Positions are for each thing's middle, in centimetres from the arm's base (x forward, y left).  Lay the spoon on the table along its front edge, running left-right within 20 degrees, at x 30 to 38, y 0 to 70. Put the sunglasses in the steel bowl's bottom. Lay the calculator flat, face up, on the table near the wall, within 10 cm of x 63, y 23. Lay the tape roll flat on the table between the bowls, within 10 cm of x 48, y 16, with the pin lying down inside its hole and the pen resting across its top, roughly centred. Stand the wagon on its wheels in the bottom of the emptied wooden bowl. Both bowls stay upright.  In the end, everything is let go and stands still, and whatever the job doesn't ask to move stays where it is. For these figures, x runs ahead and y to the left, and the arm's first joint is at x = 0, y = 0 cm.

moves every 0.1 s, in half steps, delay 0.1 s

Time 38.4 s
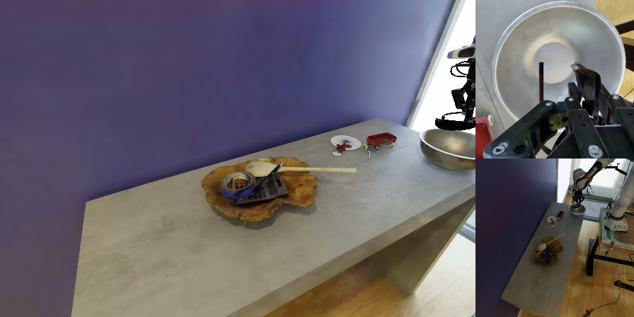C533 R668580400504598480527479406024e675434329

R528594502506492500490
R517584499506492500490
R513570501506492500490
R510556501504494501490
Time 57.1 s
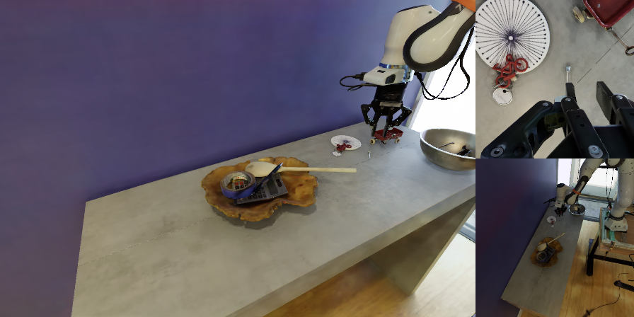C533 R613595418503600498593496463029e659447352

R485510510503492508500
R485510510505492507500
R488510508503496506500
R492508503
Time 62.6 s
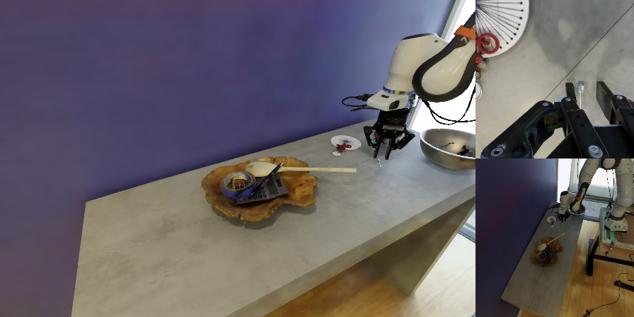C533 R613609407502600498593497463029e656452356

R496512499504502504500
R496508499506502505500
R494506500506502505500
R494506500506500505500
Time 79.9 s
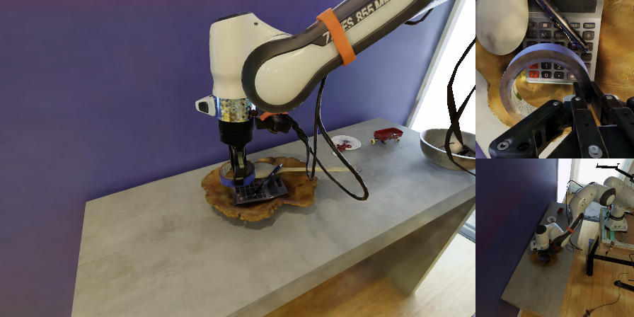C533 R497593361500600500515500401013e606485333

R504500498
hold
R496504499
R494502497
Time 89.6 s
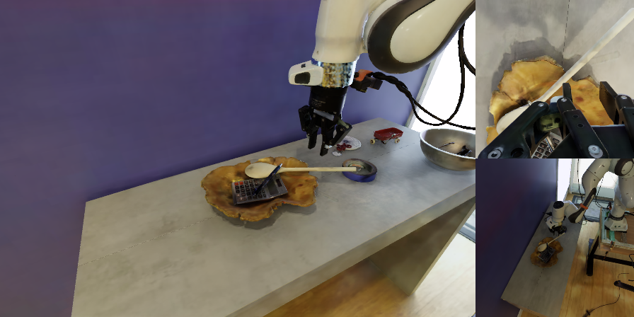C533 R547581375502600507555505417036e636449335

R392518484499472486500
R392518484499472486500
R395526487499470486500
R403532489499472486500
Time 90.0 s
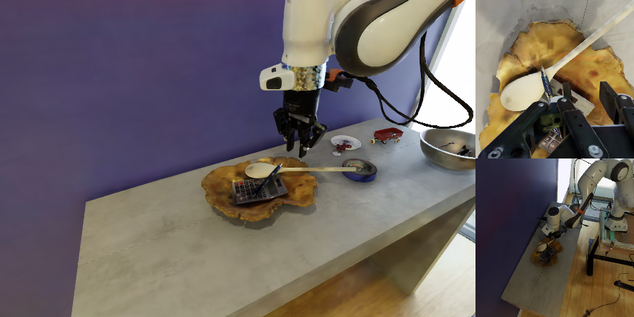C533 R532581373505599511565505424036e628456336

R415538489499474486500
R427538490498478487500
R445534492498482490500
R462538494497488492500
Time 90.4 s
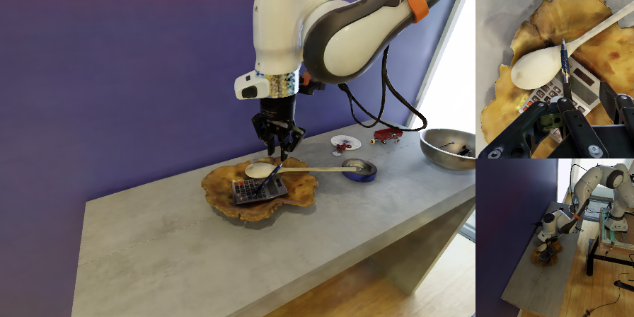C533 R521583373507599513573504432036e620464337

R477540495497490492500
R486540495497492492500
R490540493497492492500
R491538492497492492500
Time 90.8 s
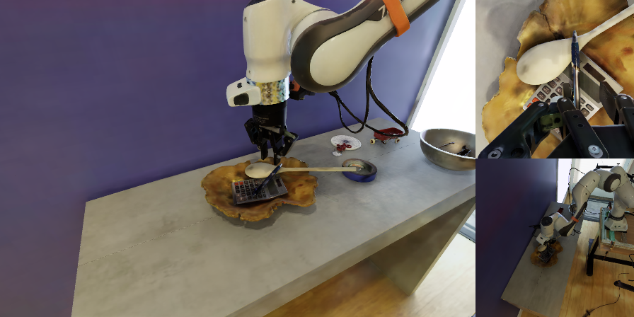C533 R518586373508599513575503434036e617469338

R493536490498492493500
R493536490498494493500
R493530490498494493500
R493526490497494494500
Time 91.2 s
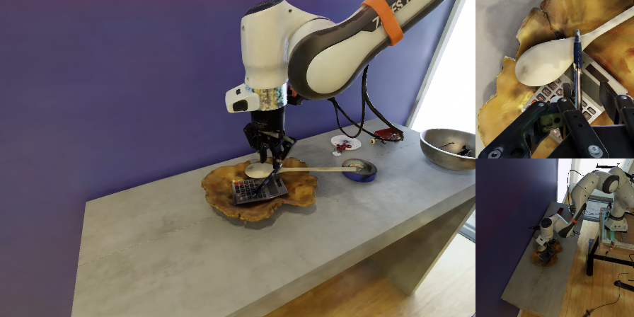C533 R518589373508599513575502434036e616471338

R493522490497494494500
R494518492497494494500
R495518490497494494500
R495518490498494493500
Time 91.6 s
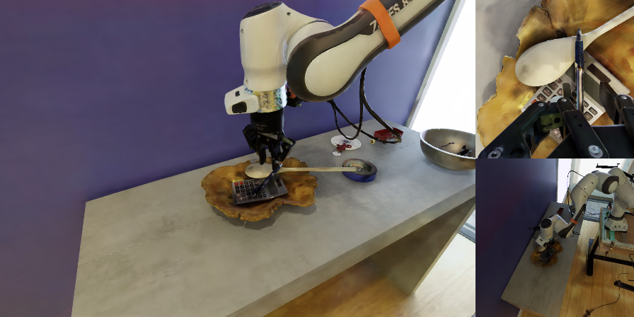C533 R517590373508599513576502435036e616472338

R498516490497496494500
R497512492
R497506497
hold
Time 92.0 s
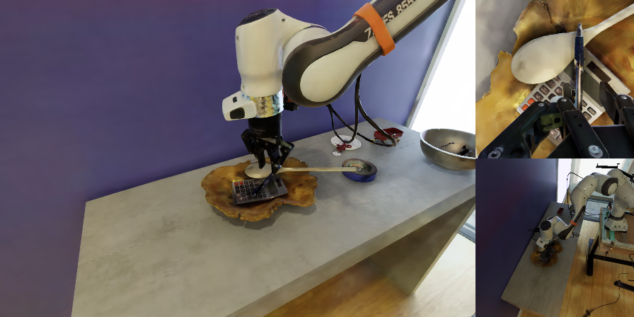C533 R517592372510599513577500437036e614474338

hold
R503496497
R504498496
R504498496
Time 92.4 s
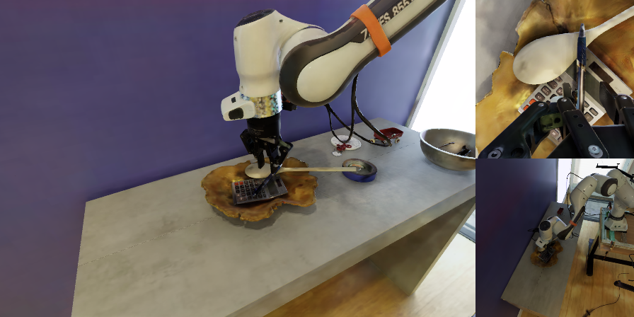C533 R516592373511599513577500437036e614474338

R504498496
R504498498
R504498498
R504498498
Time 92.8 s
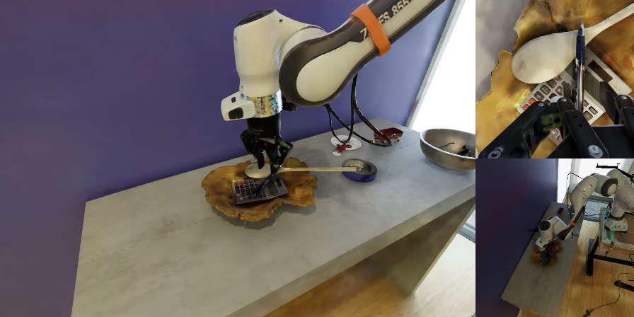C533 R516592372511599512577499436036e614475338

R504498498
R495510490504498498500
R488524481506496497500
R488534483504496498500
R491540492
R493542505
R495540514
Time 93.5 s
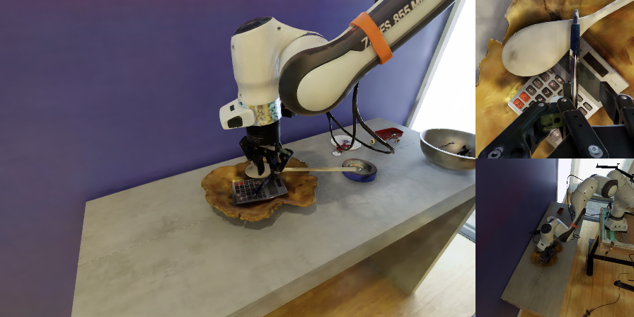C533 R516595369512598512578498438036e612476337

R491540516
R488538516504500504500
R483532512506500505500
R481522512506500505500
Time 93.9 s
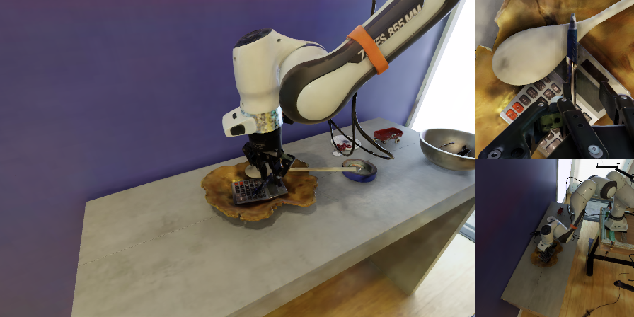C533 R518599369514598512578496438036e612477337

R478516512505500507500
R478512512505500507500
R478510512505500507464
R479512511506500505464
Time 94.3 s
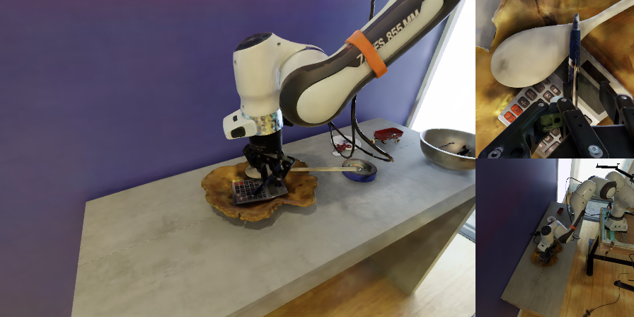C533 R518600369514598512578497438035e611478337

R482512511506500505466
R488510508504500504476
R493508505503502503486
R497504500501502501489
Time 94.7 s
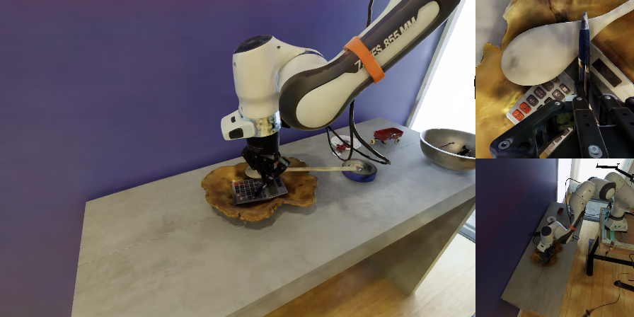C533 R516602371511598514579500438011e611479337

R501484499500502500489
R503462497500502500489
R503448497
R504434496
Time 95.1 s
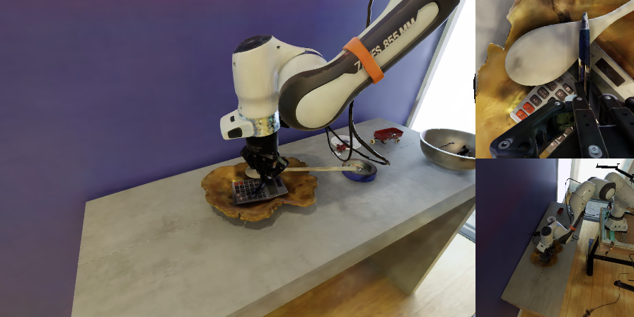C533 R515601371511598515578501438011e611479337

R510442493
R515454492
R522468491497500494490
R525478491495500493490
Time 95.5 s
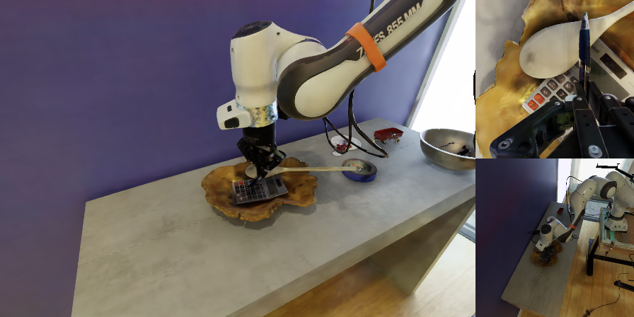C533 R513596372508598516578504438011e612478337

R526480489495500493490
R526480489495500493490
R521480489497500494490
R517484491
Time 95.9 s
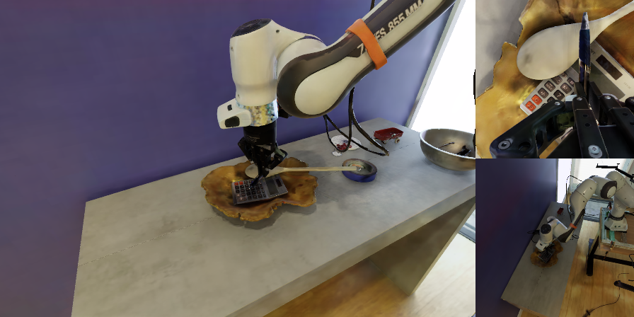C533 R514595372510598516578502438011e612477337

R512490492
R508498494
R506502497
R501504499
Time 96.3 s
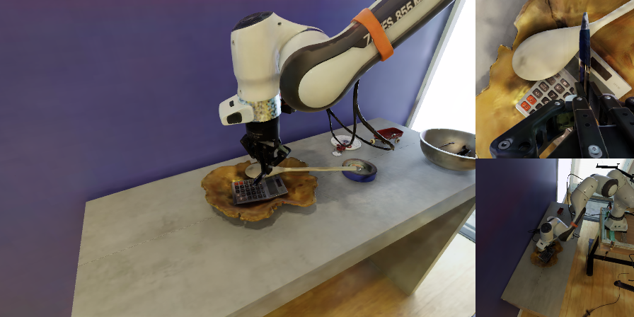C533 R516593371512598515578500438011e613475337

R497504500
R494502500
R494502500
R494502500
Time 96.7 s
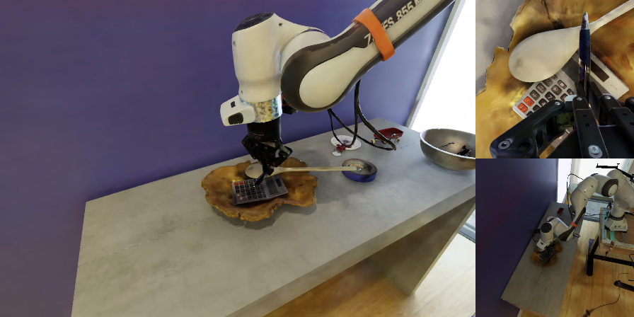C533 R517593371512598515578500437011e613475337

R493502502
R493502502
R493502502
R493500502
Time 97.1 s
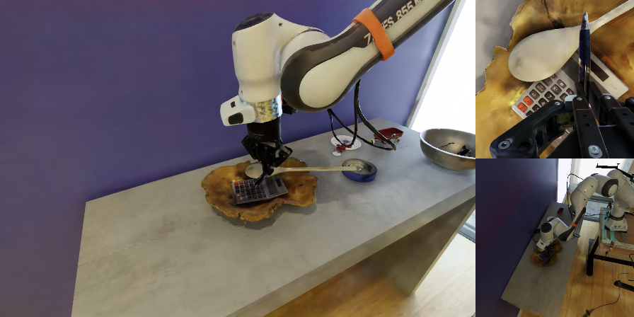C533 R517593371512598514578500438011e613474337

R507474507500506503490
R522448512499512504490
R550448519499524504490
R580458525499532504490
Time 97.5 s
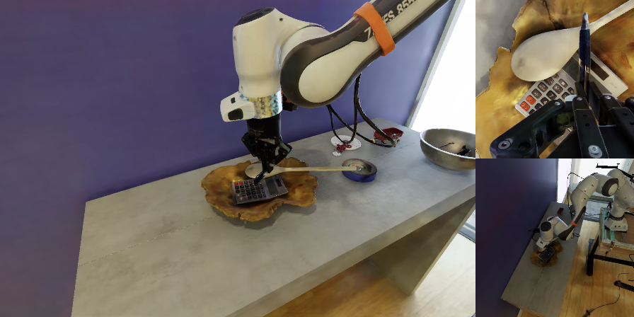C533 R517590372511599513577500436011e614473337

R591476522499536504490
R601490520500538506490
R607496517500542506490
R601498515500540506490
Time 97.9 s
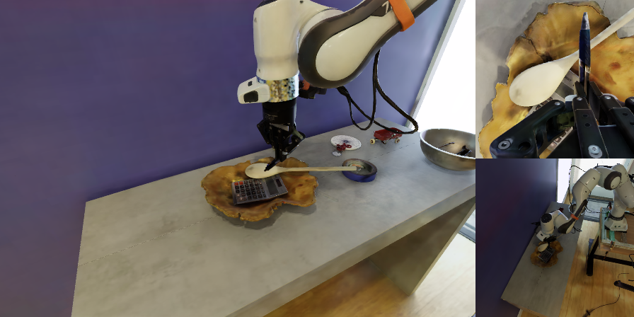C533 R527586376511599510567500425011e621465339

R604496515502540507490
R604492517502542507490
R598492515502540507490
R600490516502540507490
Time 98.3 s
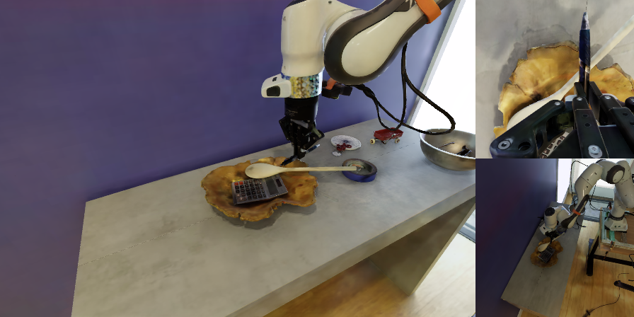C533 R540587380509599507552501415011e628458339

R601492515500542508490
R594492513500540506490
R595492515500540506490
R597490516500542506490
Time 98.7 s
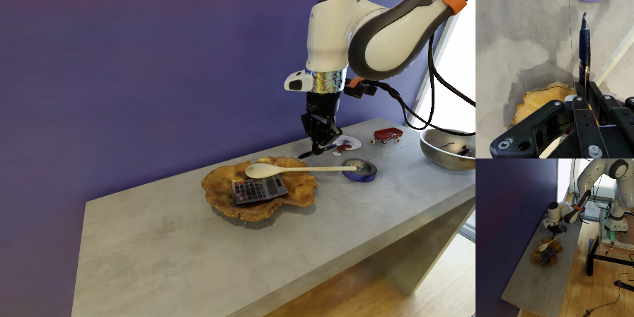C533 R553587384507600504536501407011e635452339

R588490514502538507490
R593492515500540508490
R595492515500542508490
R588492514500540506490
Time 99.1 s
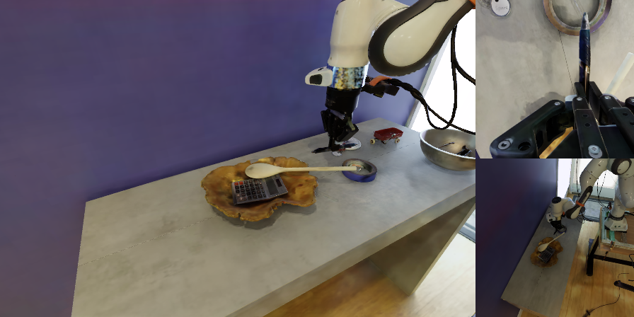C533 R566587387505600501519500402011e641448339

R590498515500540506490
R590504515502540507490
R583508514502538507490
R564534508502530504490
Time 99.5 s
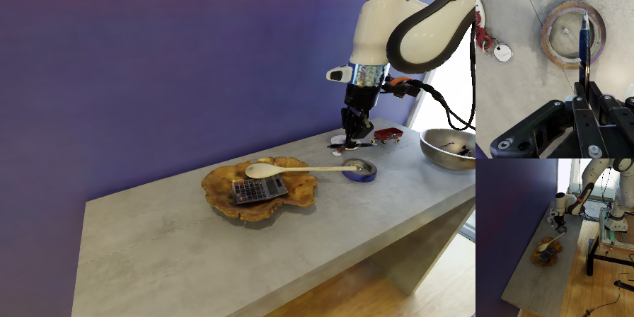C533 R578588391502600500502500400011e646445338

R541550503502522504490
R521560498500516503490
R508562497501512501490
R501560499501508501490
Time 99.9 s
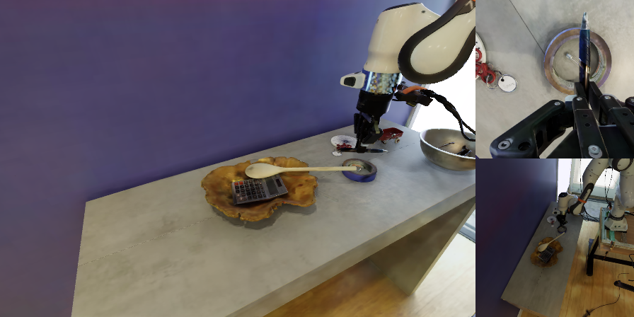C533 R586594392500600500492500400011e647445340

R499552501501506501490
R496544502
R494536503
R493530505
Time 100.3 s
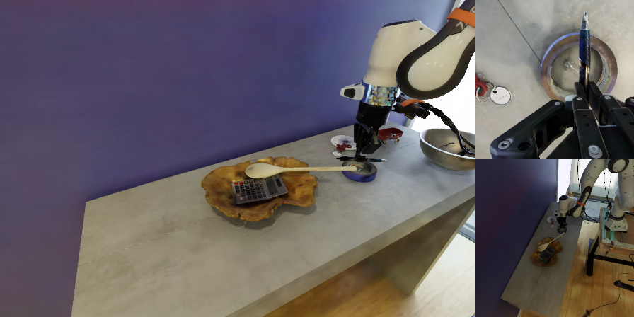C533 R587601391500600499491499400011e644448343

R492520506
R492520506
R490522507
R490524507
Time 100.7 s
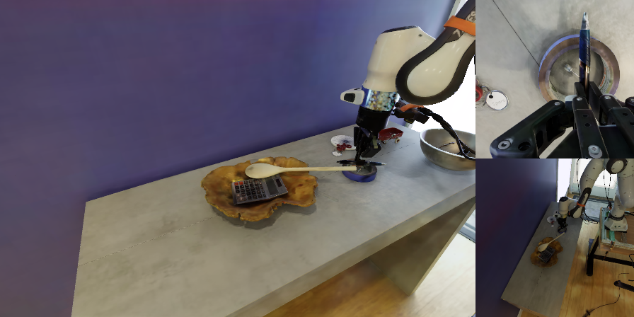C533 R587604391499600499491499400011e643450344

R490522507
R489518509
R489512509
R489510509
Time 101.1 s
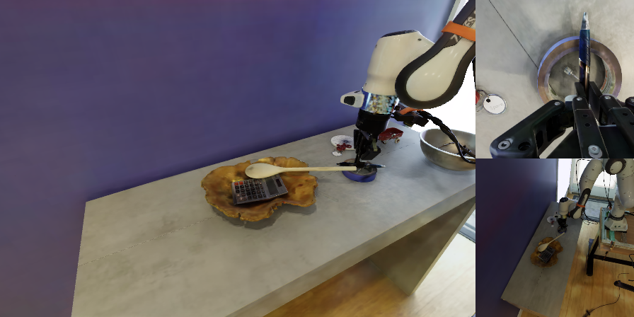C533 R587605391499600499491499400011e643451345

R489508509
R489508509
R490508507
R493508505503502497519
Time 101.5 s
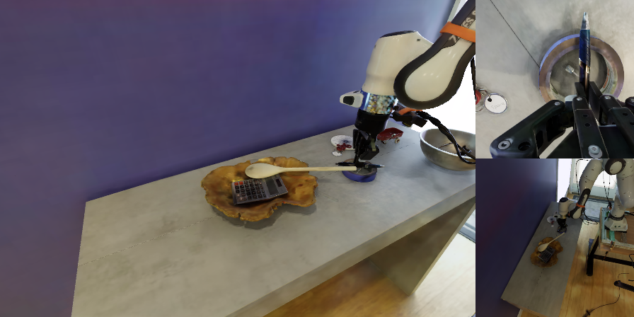C533 R587606391499600499489499401011e642451346

R496508502501500499519
R499506501501500499519
R500504500500500500511
hold
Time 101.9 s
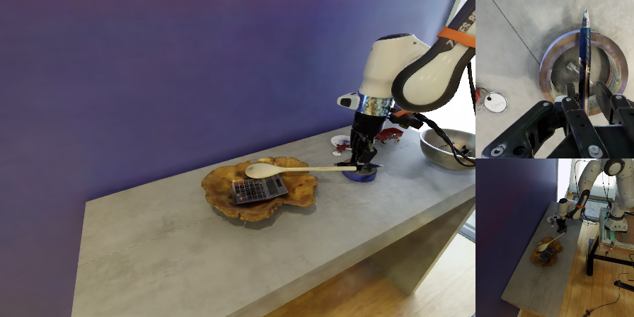C533 R586607392500600500489500401029e641452346

R503494500
R503494500
R503494500
R503494500
R503494500
R503494500
R503494500
R503494500
R503496497
R504498496
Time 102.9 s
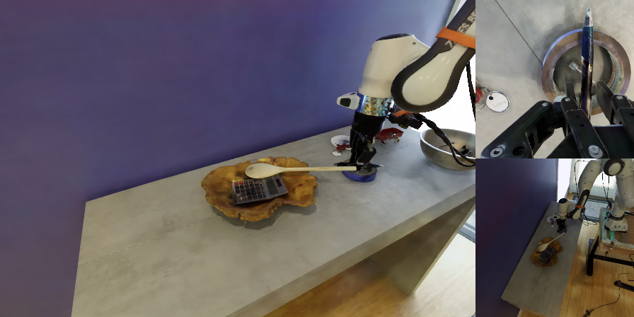C533 R586607393499600500489500401030e641452346

R504500496
R504500496
R503500494
R503500494
R503498494
R501498496
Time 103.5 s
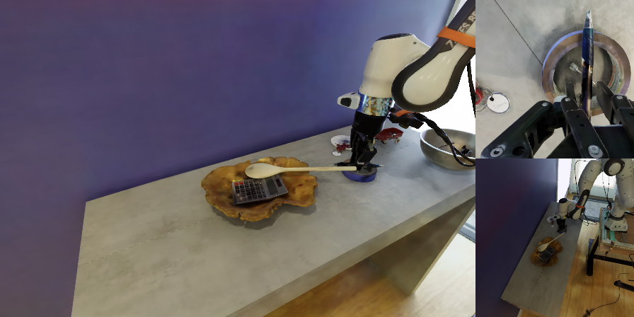C533 R586607392500600500489500401030e641452346

hold
hold
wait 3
R500466500
R500430500
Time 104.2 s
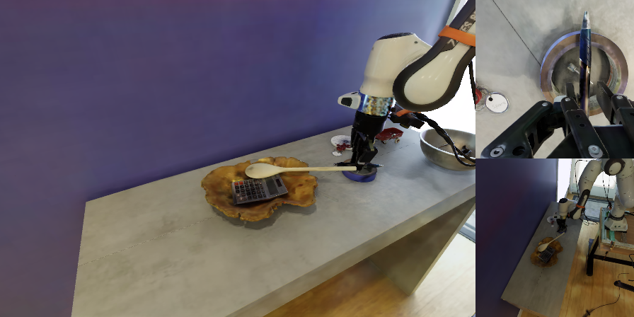C533 R586606392499600500489500401030e642451345

R488390495
R478360491
R454382482499502499500
R432414473
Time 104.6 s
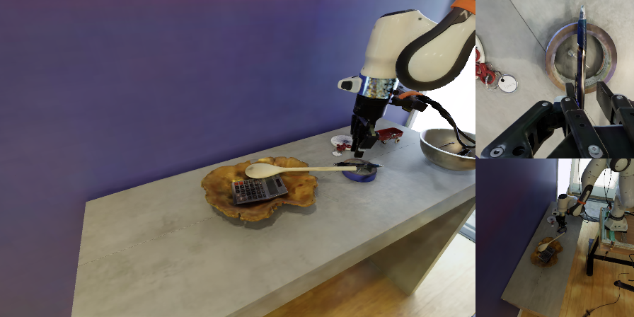C533 R584593393500600501490501401030e646446341

R415450471496508499500
R427482476496508499500
R419498479496510499500
R412506484496510499500
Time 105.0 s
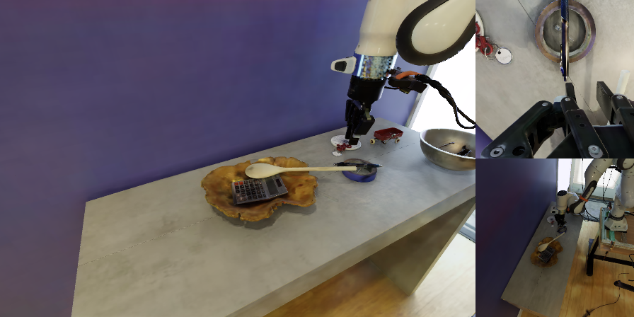C533 R575583389499600502490502401030e648442335

R396510483496512499500
R410514488496510499500
R406514489497510497500
R403514489497508497500
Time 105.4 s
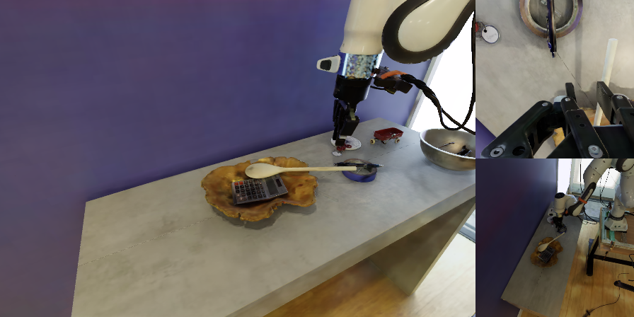C533 R564581386499600501487501401030e644444335

R393512488497510497500
R410514491497508497500
R408518491498508496500
R412522492498508496500
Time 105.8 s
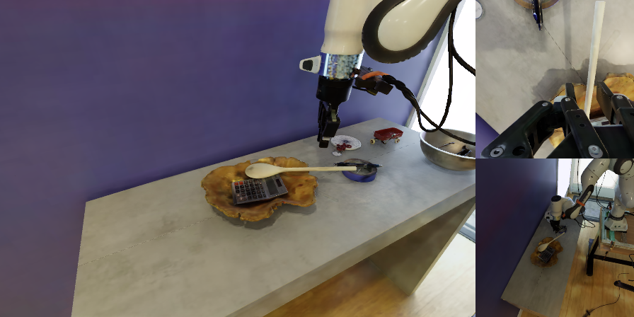C533 R553581383498600500485500401030e639448336

R412524492498508496500
R418524495500506494500
R432524497500506494500
R448532501501506496500
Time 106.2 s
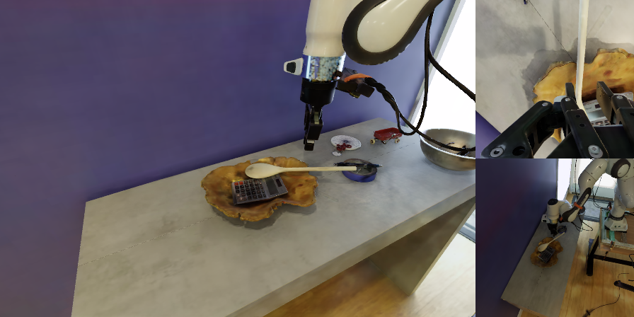C533 R543581381498600499483499401030e634452337

R462538503501506496500
R472542504501504496500
R476542505
R476540505
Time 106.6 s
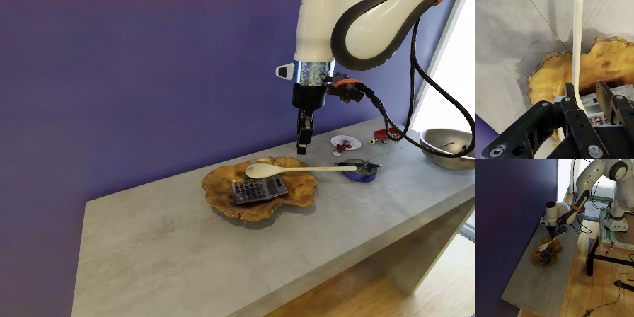C533 R539584380499600499482498402030e631455338

R473538505
R473536505
R473534505
R476530505
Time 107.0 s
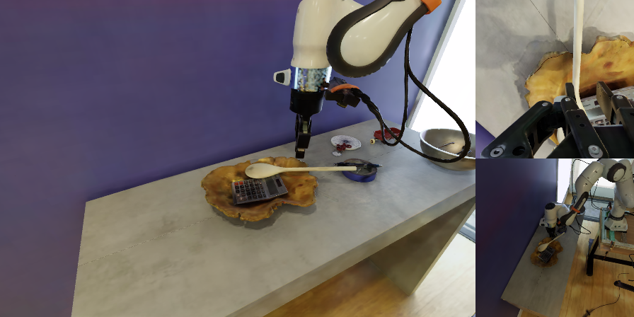C533 R538587380500600498482498402030e629456339

R479526505
R480522506
R480520506
R480518506
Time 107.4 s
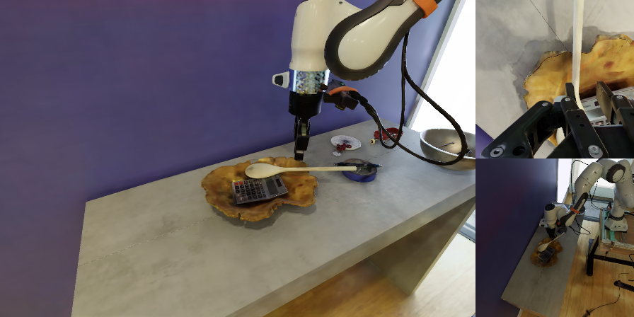C533 R538588380500600498482498402030e628458340

R480518506
R485518505
R489514506
R493508505
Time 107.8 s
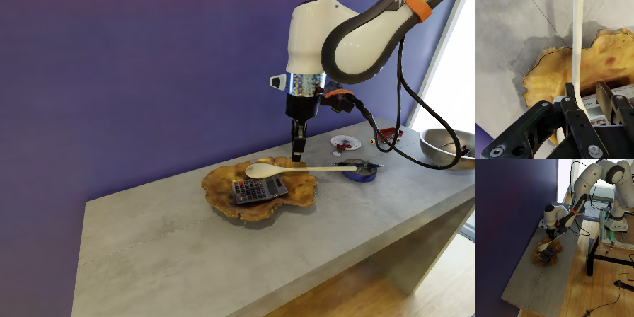C533 R536589380500600499481499402030e627459340

R497502506
hold
R503496500
R504496498
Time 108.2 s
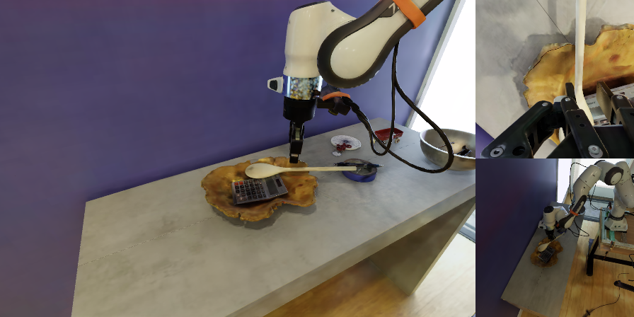C533 R535590381500600500481500402030e626460340

R503496497
R503496497
R503496497
R503496497
R503496497
R503496497
R506516497
R507536498
R508544497
R507548498
R504548501
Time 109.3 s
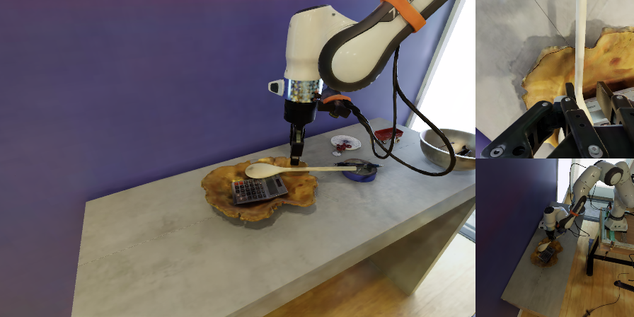C533 R536593380501600500481500402030e625461340

R501544501
R500540503
R500540503
R500532503
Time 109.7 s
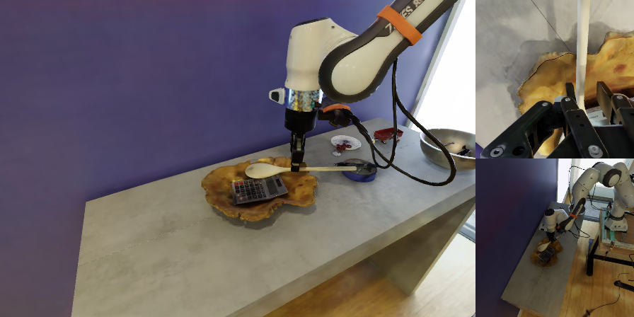C533 R536598380501600499481499402030e624463341

R499524504
R499516504
R499512504
R497510506501502501470
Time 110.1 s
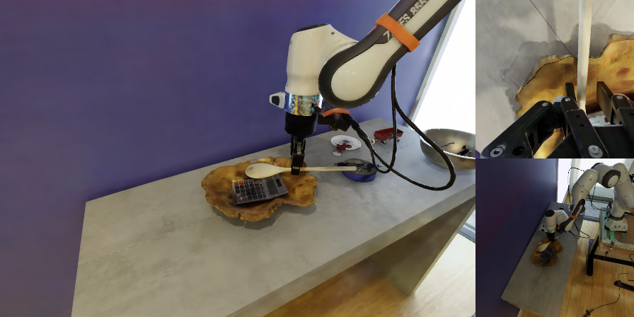C533 R537600380501600499481499402030e623464342

R499512504501502501470
R497512503500502500472
R499510501500502500482
R497506500500502500491
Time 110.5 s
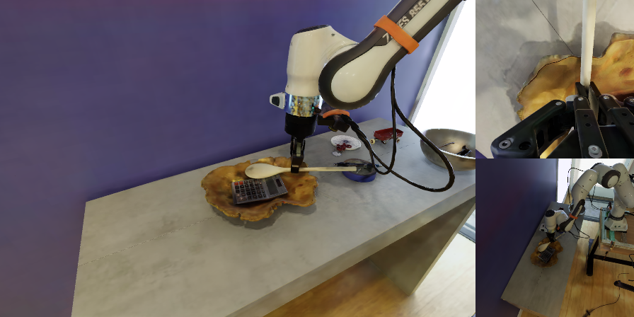C533 R537600380500600500481500402008e623464342

R499508501500502500492
R499486501500502500492
R499466501
R499450501
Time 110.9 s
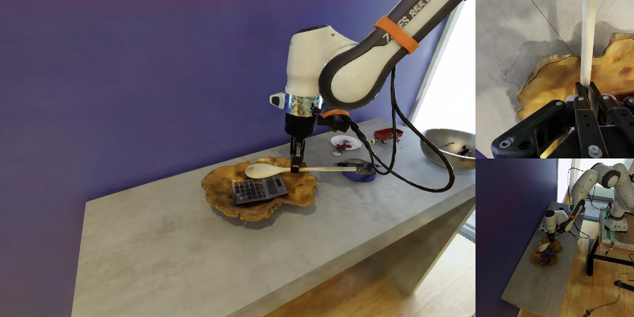C533 R536600380500600500480500402008e623464342

R500436500
R503442497
R508452494
R514466491
